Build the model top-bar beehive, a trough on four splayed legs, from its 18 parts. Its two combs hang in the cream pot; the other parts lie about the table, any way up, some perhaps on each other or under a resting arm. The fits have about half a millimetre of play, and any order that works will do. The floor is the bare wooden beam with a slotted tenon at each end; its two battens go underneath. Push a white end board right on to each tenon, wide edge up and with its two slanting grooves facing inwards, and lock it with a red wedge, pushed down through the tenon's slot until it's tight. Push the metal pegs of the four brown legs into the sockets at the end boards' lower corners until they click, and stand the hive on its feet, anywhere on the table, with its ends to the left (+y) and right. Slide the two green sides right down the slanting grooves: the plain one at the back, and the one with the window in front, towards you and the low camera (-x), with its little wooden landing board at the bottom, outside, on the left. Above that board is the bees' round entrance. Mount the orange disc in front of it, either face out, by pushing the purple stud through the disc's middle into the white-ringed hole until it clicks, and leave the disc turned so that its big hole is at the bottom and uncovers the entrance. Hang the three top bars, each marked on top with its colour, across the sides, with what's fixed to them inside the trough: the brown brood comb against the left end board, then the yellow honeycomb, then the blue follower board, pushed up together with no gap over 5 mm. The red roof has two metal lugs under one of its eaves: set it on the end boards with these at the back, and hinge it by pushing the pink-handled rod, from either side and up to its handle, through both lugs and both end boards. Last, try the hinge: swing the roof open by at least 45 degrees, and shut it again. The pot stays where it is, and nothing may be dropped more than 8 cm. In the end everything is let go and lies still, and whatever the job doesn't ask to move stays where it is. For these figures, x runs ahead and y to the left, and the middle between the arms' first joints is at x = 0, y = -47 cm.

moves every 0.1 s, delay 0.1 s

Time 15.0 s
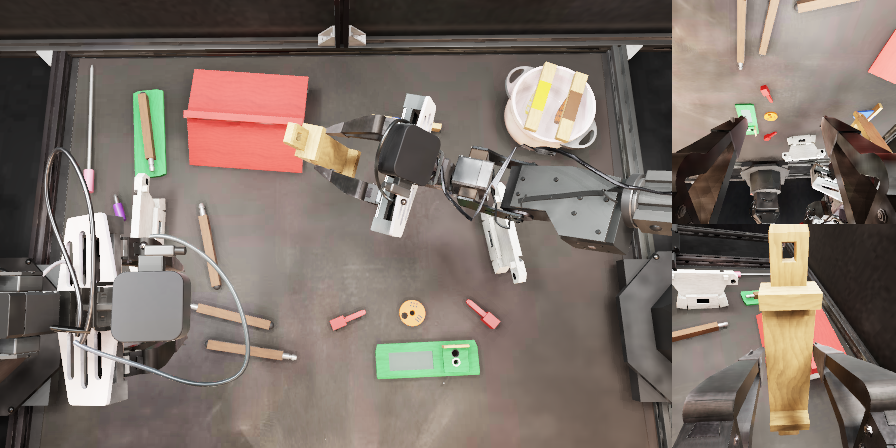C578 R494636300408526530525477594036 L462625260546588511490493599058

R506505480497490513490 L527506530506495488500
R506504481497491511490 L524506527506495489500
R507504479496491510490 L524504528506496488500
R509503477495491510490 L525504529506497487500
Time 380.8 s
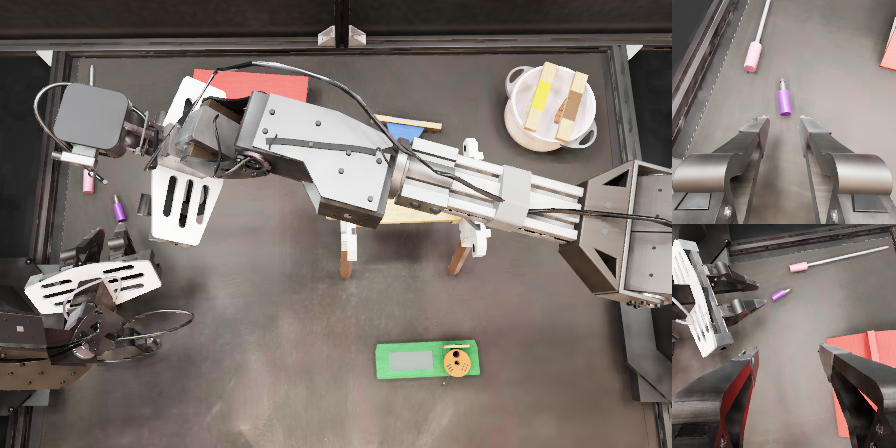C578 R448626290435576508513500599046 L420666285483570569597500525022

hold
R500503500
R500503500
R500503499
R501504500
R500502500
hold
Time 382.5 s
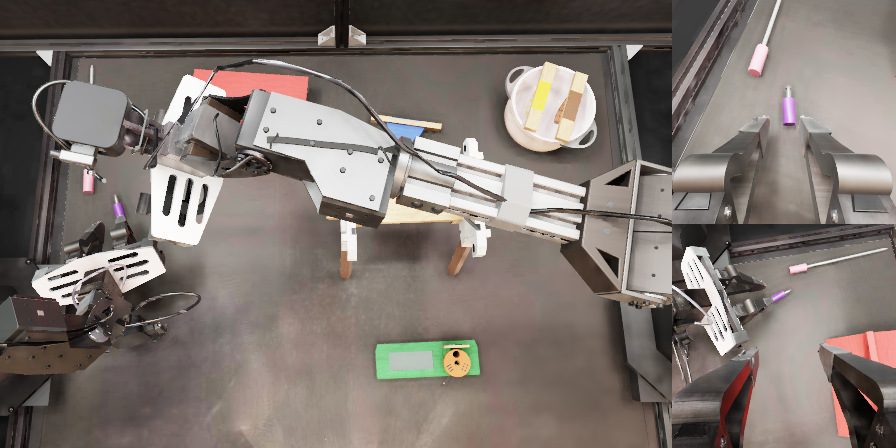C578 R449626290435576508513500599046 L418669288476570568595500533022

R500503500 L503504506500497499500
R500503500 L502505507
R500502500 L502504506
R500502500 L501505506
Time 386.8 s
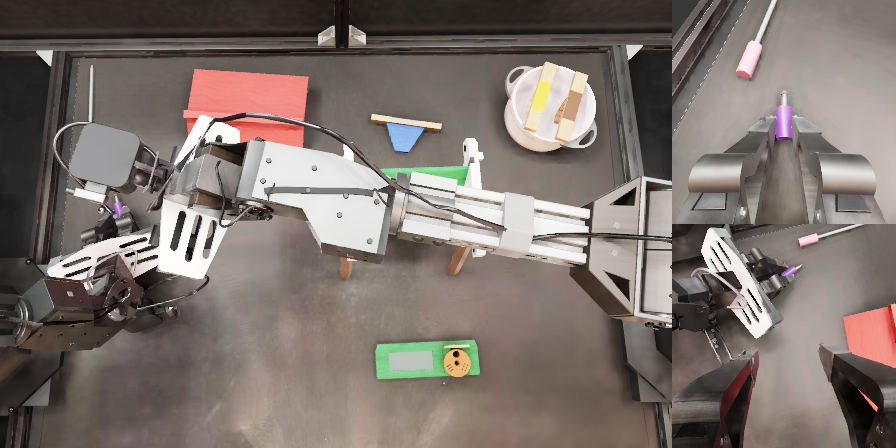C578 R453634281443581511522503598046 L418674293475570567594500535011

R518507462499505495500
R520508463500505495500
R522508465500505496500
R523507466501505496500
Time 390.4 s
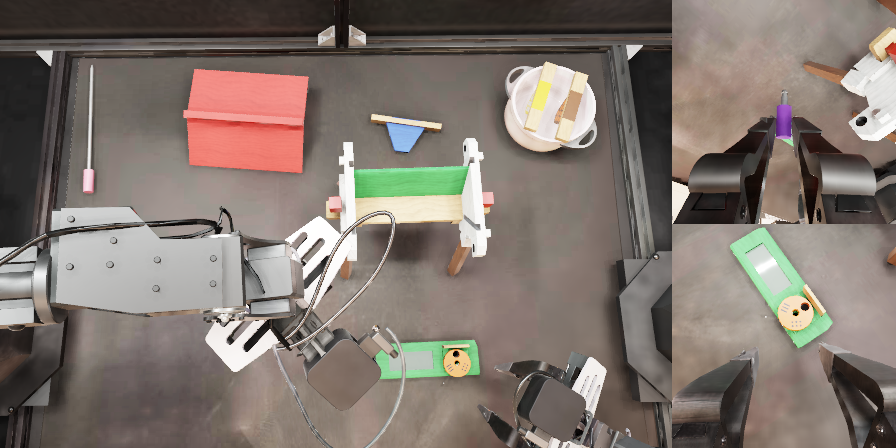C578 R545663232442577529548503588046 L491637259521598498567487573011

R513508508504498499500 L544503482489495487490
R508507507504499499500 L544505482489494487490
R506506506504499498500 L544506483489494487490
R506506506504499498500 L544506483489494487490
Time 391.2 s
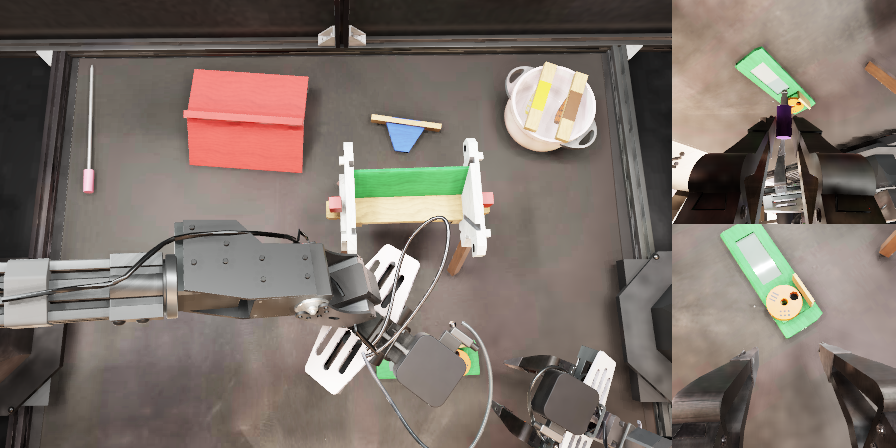C578 R549665234442576529546501589046 L518650248544587477554495584011

R502503502 L544502482489495487490
L542501483490495487490
L537499483491496488490
L533497485493496489490
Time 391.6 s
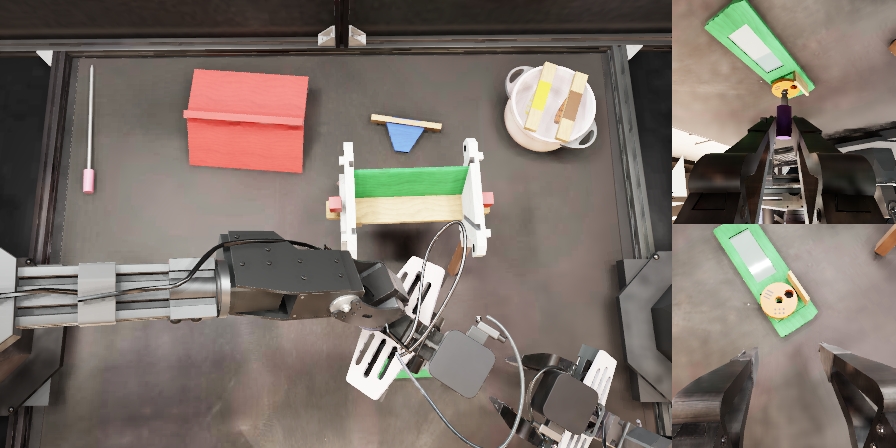C578 R549665234442576530546500589046 L528655244553580472549499587011

L524492487495498492490
L520491488497499493490
L517493490498500493490
L517493490498500493490
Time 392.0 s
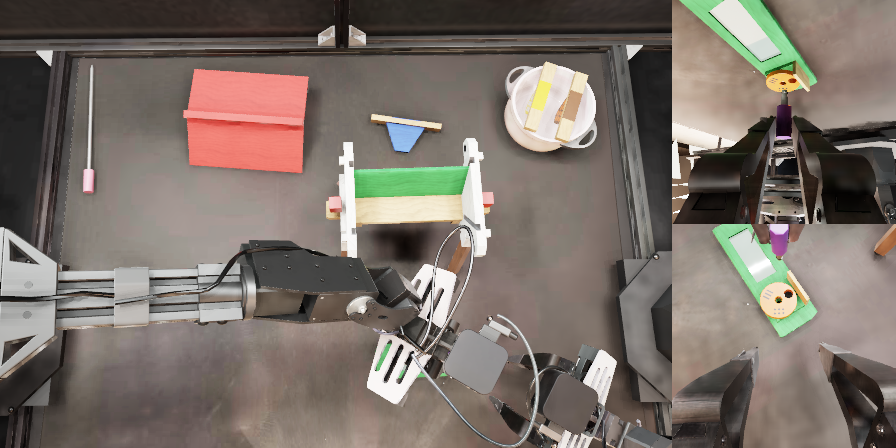C578 R549666234442576530546500589046 L534660242558576469546501589011

L515492491498500494490
L513489493498500494490
L511489493499500494490
L510489493500500495490
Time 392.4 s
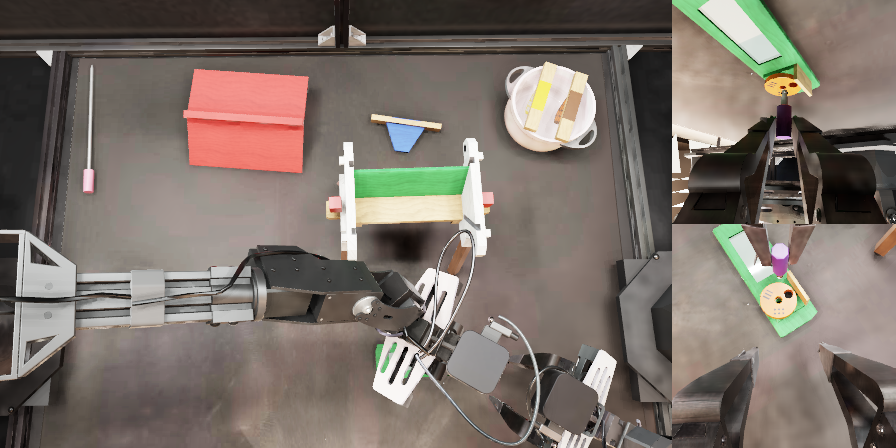C578 R549666234442576530546500589046 L535662241559574468545502589011

L508493495500500496490
L507495494500501496490
L508491493500501496490
L507489495500500496490
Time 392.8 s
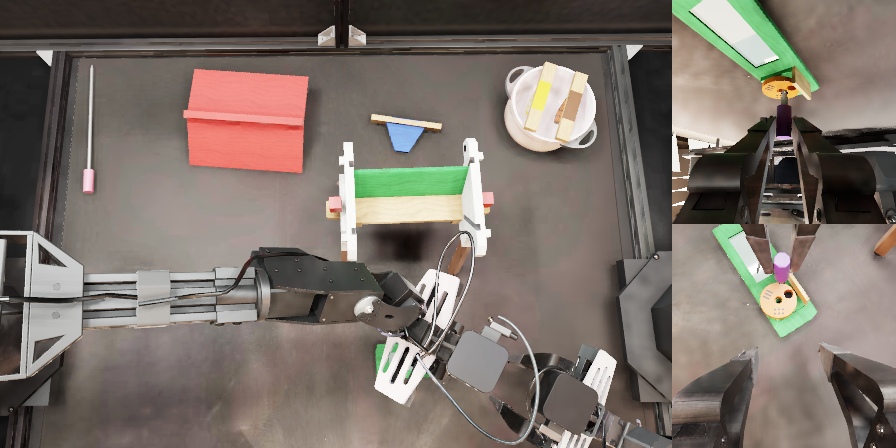C578 R549666234442576530546500589046 L536664241560574468545502589011

L506487495500500496490
L506488494500500496490
L505488494500500496490
L506486494500501496490
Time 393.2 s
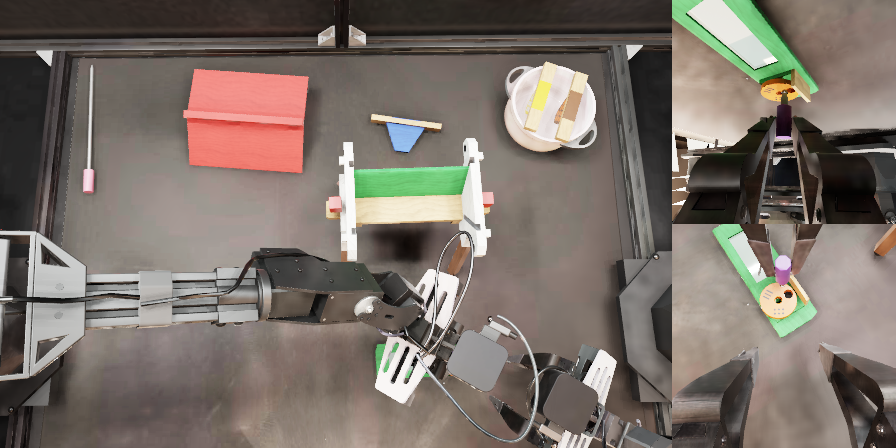C578 R549666234442576530546500589046 L536664241560573469545502589011

L504488494
L504489498
L504490499
L504490500
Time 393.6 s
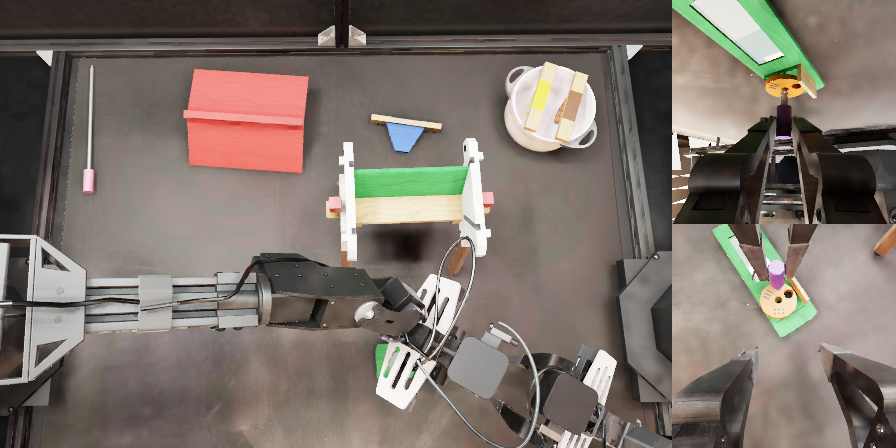C578 R549666234442576530546500589046 L537663240561573468546502589011

L504490501
L502492500
L501496501
L501498501
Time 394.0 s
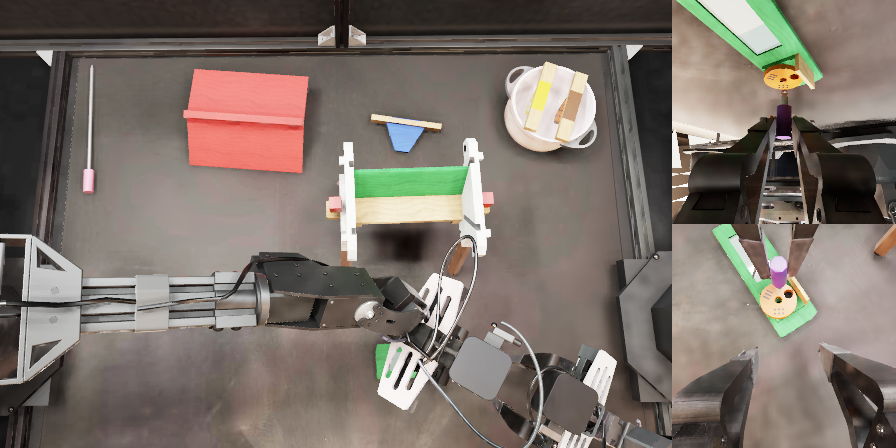C578 R549666234442576530546500589046 L537661240562572468546501589011

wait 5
L501503499
L502505497498500501490
L503506497
L501511498
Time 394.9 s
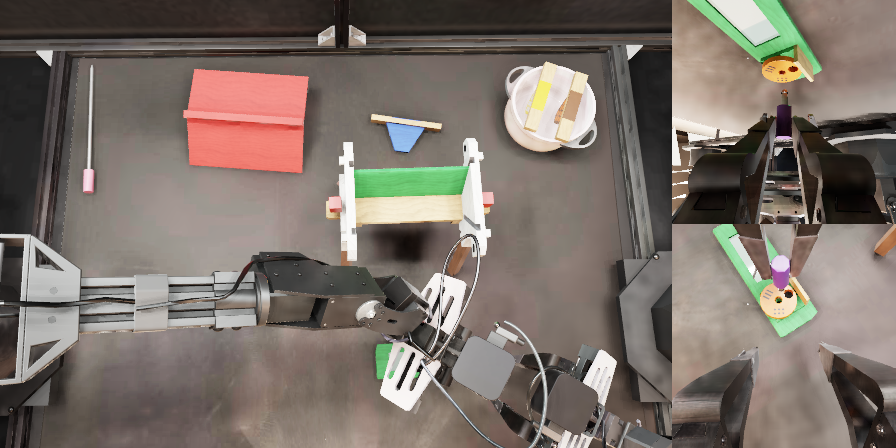C578 R549666234442576530546500589046 L539659239563570467545501589011

L499516498
L498518499
L498517499
L497516498
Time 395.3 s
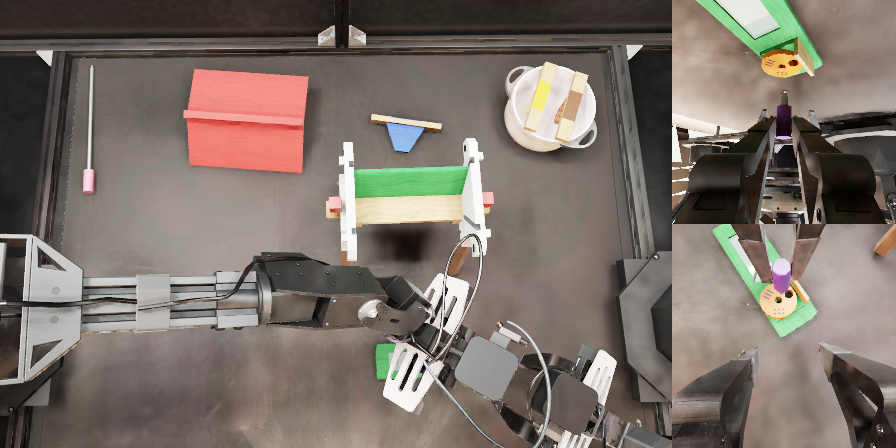C578 R549666234442576530546500589046 L539659239563570467545501589011

L498516498
L497515499
L497516499
L497515499
L498512500
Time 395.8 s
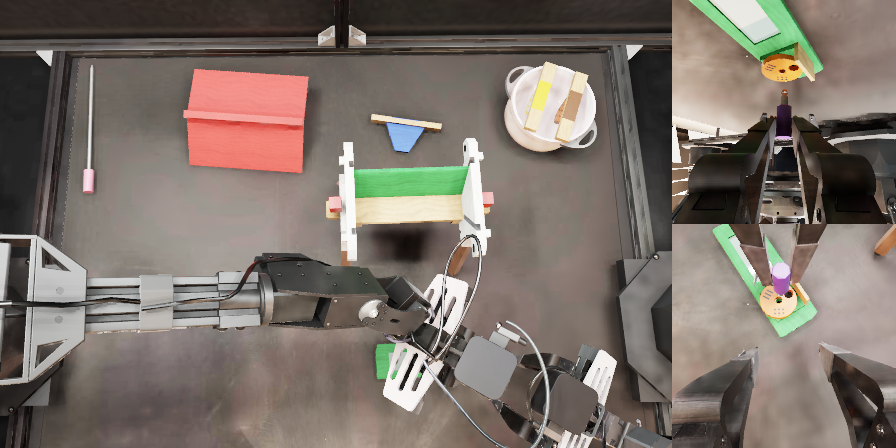C578 R549666234442576530546500589046 L539662239563571467545502589011

L498507499
L498505499
L499502500
L499502499
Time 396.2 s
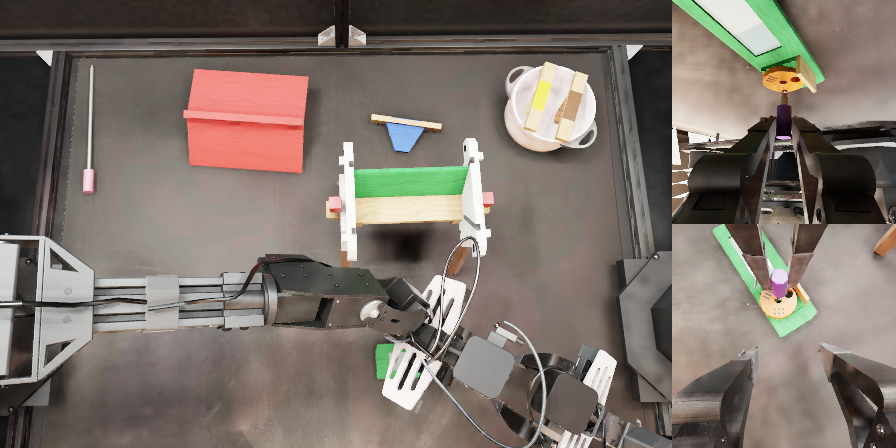C578 R549666234442576530546500589046 L539663239562571467545502589011

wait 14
L500501500
L499503499
L499505500
L499504500
L499504500
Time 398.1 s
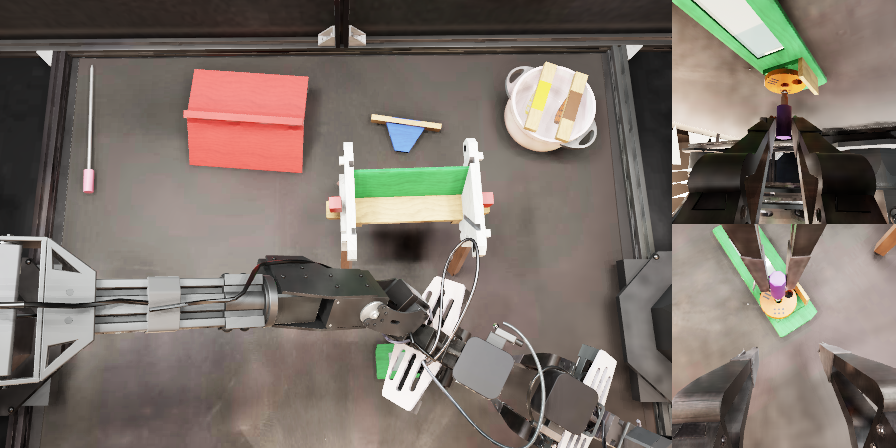C578 R549666234442576530546500589046 L538664239562571467545503589011

L499504501
L500504502
L500505501
L500504501
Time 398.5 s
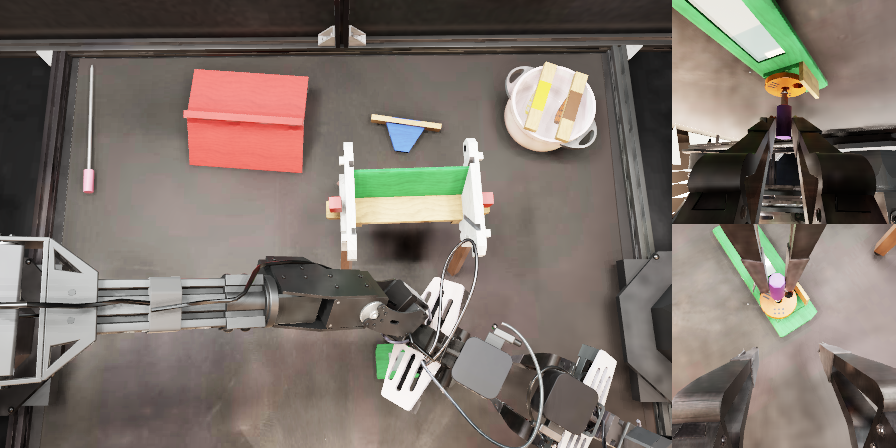C578 R549666234442576530546500589046 L538665239562571467545503589011

L500503501
L500503502
L499504502
L500505501
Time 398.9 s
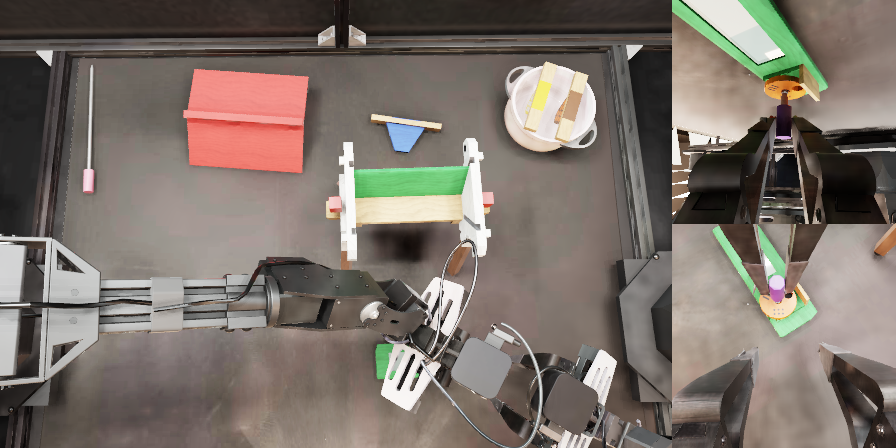C578 R549666234442576530546500589046 L538665239562571467545503589011

L500505502
L500504502
L500502502
L499503502
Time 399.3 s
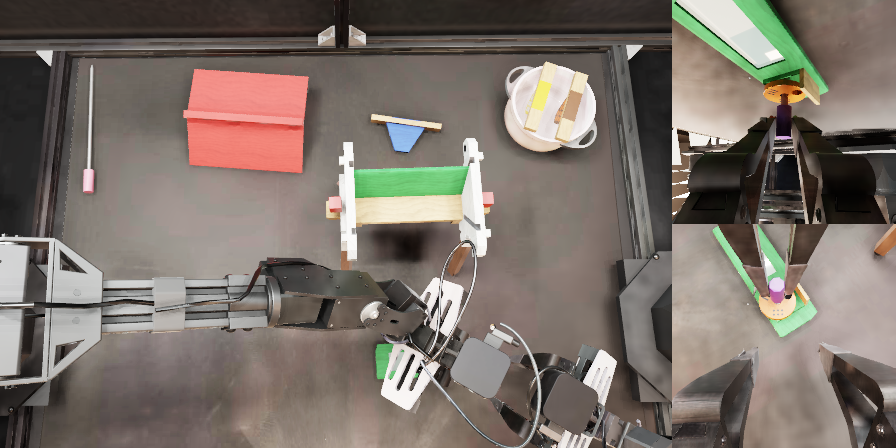C578 R549666234442576530546500589046 L538666238562571466545503589011

L499503502
L499503502
L500502502
L500502502
L499502503
L499502502
L499503502
hold
hold
L499502500
L499502501
L499502500
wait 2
L499502501
hold
L500500501
L500499502501500502490
L500502501
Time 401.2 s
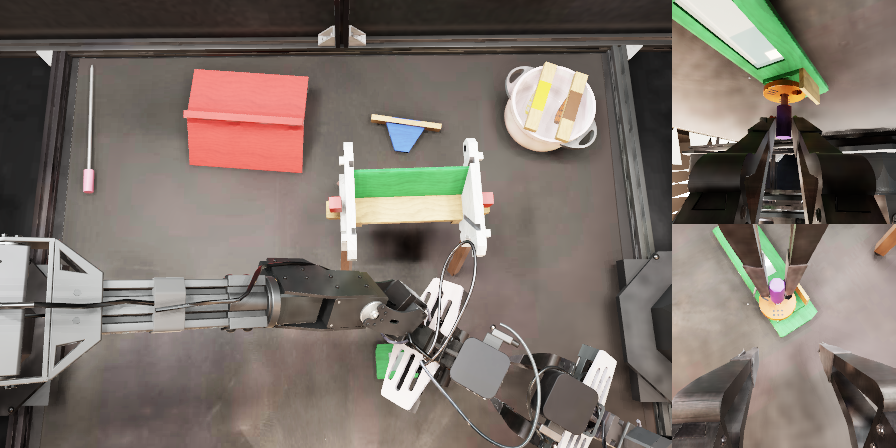C578 R549666234442576530546500589046 L539666238562571467545502589011

L500505501
L503502500
L503501500
L503502500
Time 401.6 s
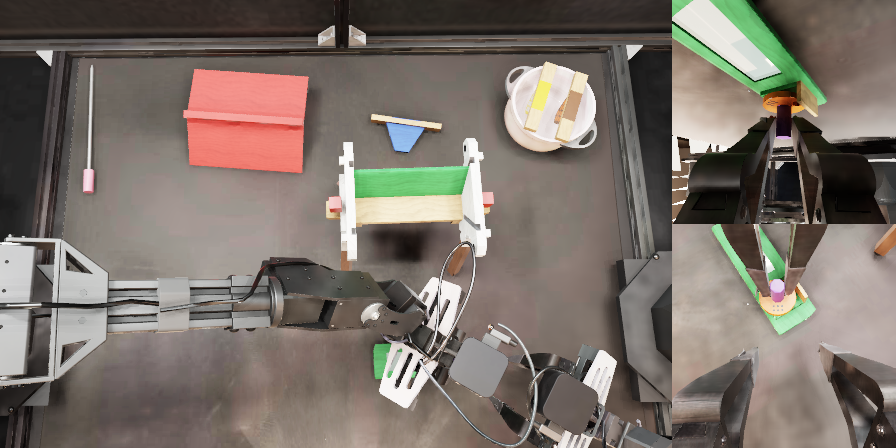C578 R549666234442576530546500589046 L538668239560573467546502589011

L502505499
L502507501
L501510500
L500512501
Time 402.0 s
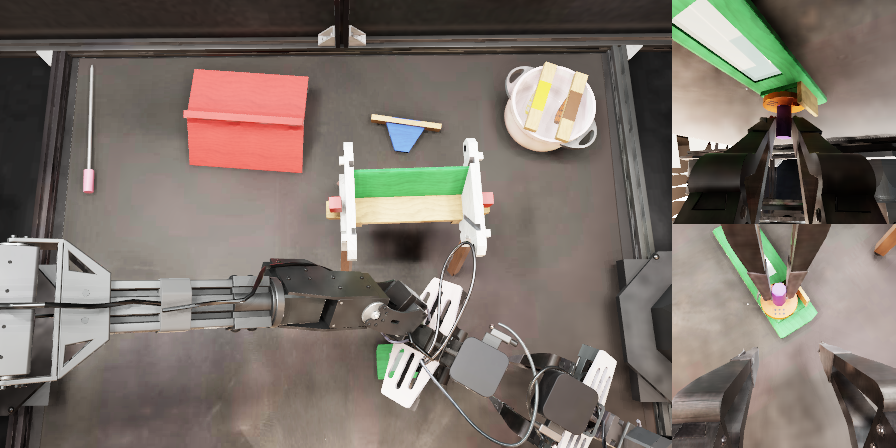C578 R549666234442576530546500589046 L539668239562572467545502589011

L499514501
L498515500
L497515500
L496514500
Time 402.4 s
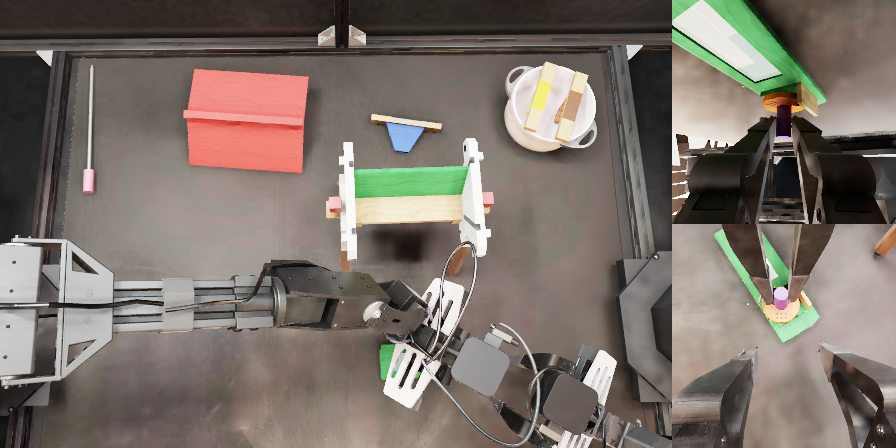C578 R549666234442576530546500589046 L540668239563571467545502589011

L496515501
L496514501
L496514500
L496514501
L496514500
L495514500
L496514500
L495514500
L495514500
L496513501
L496514500
L496513501
L496514501
L497508501500500502490
L499502500500500501490
L499503500500500501514
L498505500500500501512
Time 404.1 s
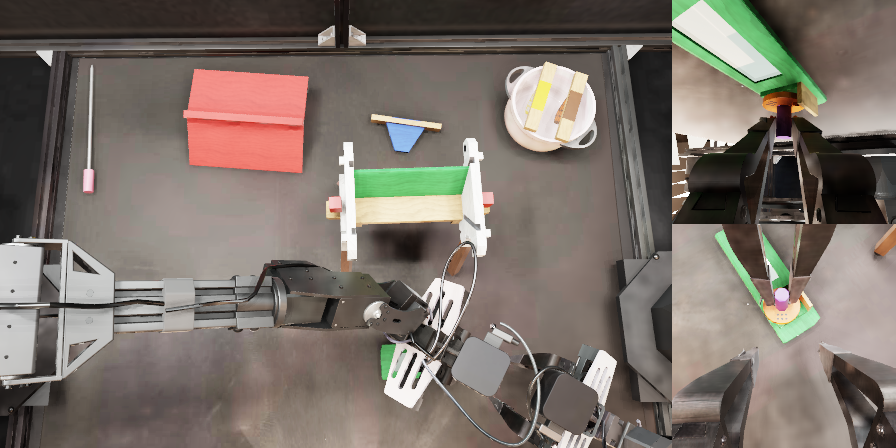C578 R549666234442576530546500589046 L540669239563571467545501589013

L499504500500500501509
hold
hold
L500498501
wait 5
L492488506
L483477510
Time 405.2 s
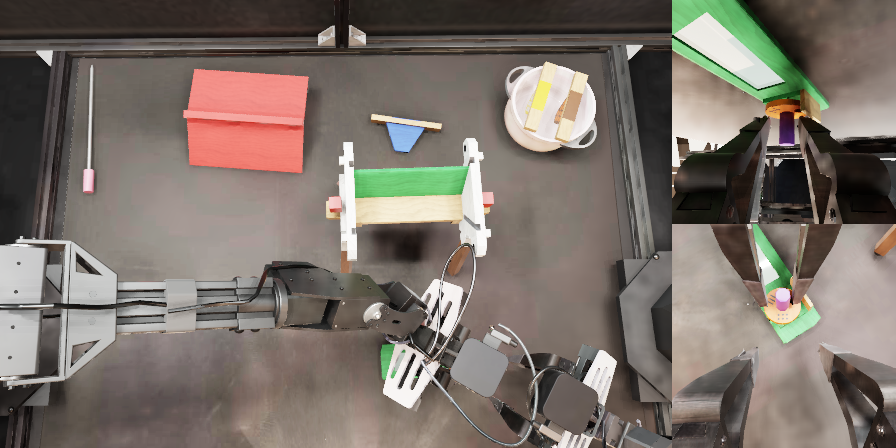C578 R549666234442576530546500589046 L539670239562571467545502589021

L486476509
R499499500499496498510 L489464506
R497498501499492496510 L491453499499501499500
R497498504499493495506 L491446494
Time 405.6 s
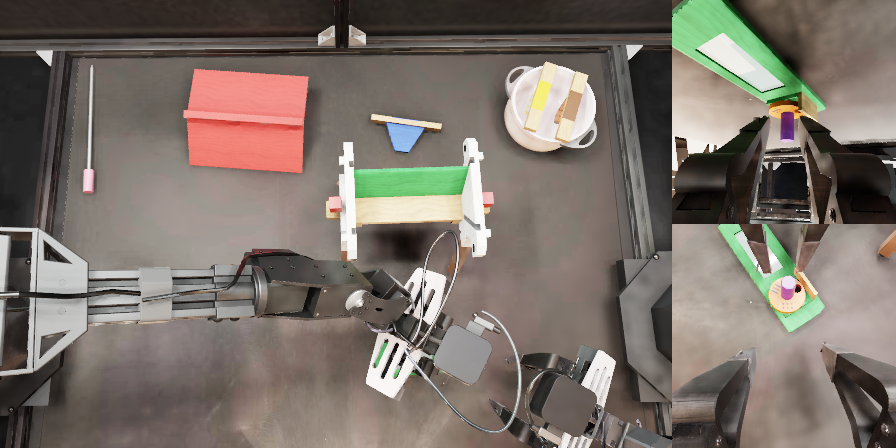C578 R549665233442577528542499591052 L533667242560573468544504590021

R498499505499492494500 L486448491499502500500
R497498505499491494500 L481451491499501502500
R497498504498491494500 L481451489499501502500
R497499504498492494500 L477454487499501502500
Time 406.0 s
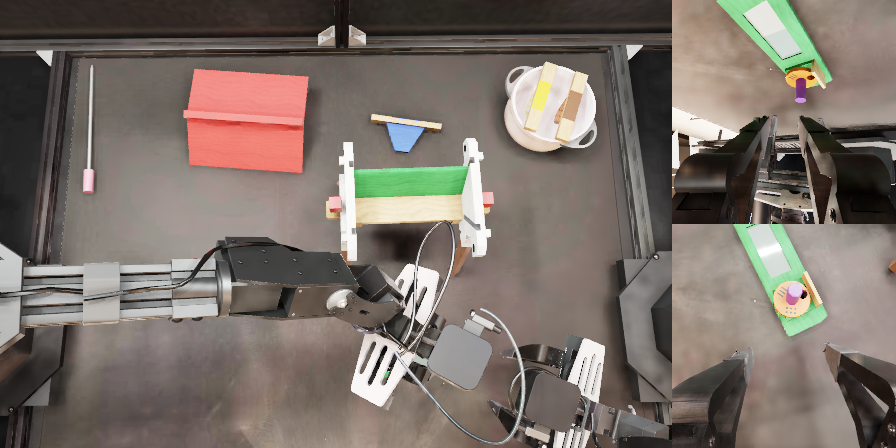C578 R548665235445581521530496595055 L527654241556576466544508590021

R497498503498493494500 L472457486500501503500
R496497502497493495500 L471460488500501504500
R494496500497494496500 L469462490501500505500
R494496501497494497500 L467464492501499505500
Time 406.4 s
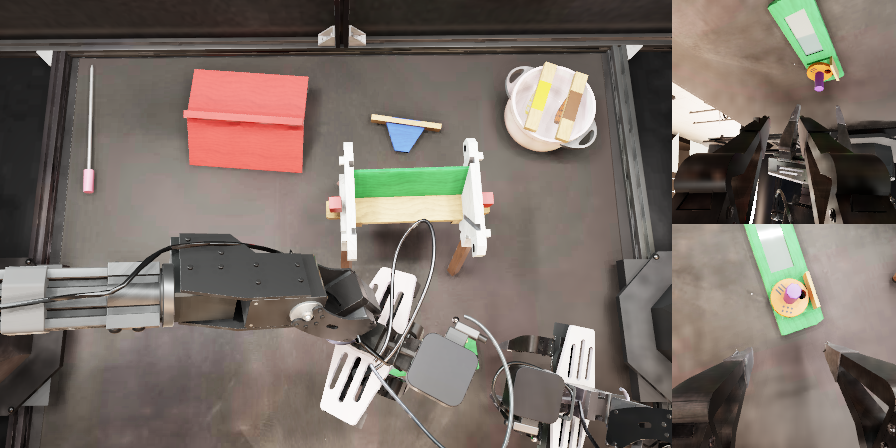C578 R548665237451586515518493598055 L516643239549580466541512590021

R493495500497495497500 L468466494502498505500
R493495500497495497500 L466469495503498505500
R493495499497495497500 L464471497503497505500
R493494499497495498500 L465472497503497505500
